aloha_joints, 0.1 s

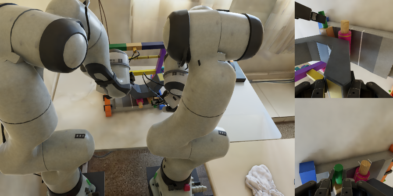R joints -8 0 2 -159 93 151 81, 397 -189 72, 36 46 -81, -19 89 41, 17. L joints 5 3 -38 -142 -116 171 -110, 466 -54 154, 43 -47 -77, -7 83 -55, 40. Camera -317 -1 922, 66 -13 -74, -12 -99 7
[0.096, 0.055, -0.661, -2.486, -2.026, 2.980, -1.913, 0.46, -0.142, 0.006, 0.039, -2.782, 1.615, 2.632, 1.416, 0.19]

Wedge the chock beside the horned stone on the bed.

[0.094, 0.060, -0.663, -2.485, -2.024, 2.977, -1.910, 0.01, -0.137, 0.068, 0.047, -2.728, 1.622, 2.637, 1.400, 0.01]
